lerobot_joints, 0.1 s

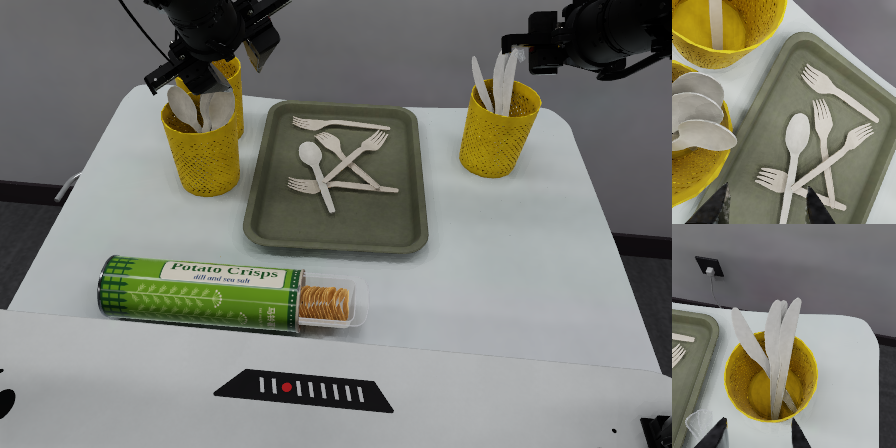R joints 10 79 46 -6 0 0, 393 -239 202, 75 13 -65, 17 -99 0, 30. L joints -30 97 67 -26 -10 -62, 380 107 166, 52 -13 -85, 44 -81 39, 35. Camera -166 -13 507, 68 0 -73, 4 -100 3
{"right_j1.pos": 10.2, "right_j2.pos": 79.1, "right_j3.pos": 46.5, "right_j4.pos": -5.9, "right_j5.pos": 0.3, "right_j6.pos": -0.4, "right_grip.pos": 34, "left_j1.pos": -29.6, "left_j2.pos": 96.9, "left_j3.pos": 66.6, "left_j4.pos": -25.7, "left_j5.pos": -10.2, "left_j6.pos": -61.6, "left_grip.pos": 40}

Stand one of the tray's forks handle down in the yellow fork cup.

{"right_j1.pos": 10.6, "right_j2.pos": 72.3, "right_j3.pos": 48.7, "right_j4.pos": -18.0, "right_j5.pos": 0.9, "right_j6.pos": -0.5, "right_grip.pos": 36, "left_j1.pos": -30.0, "left_j2.pos": 102.1, "left_j3.pos": 71.1, "left_j4.pos": -26.8, "left_j5.pos": -10.6, "left_j6.pos": -69.4, "left_grip.pos": 41}
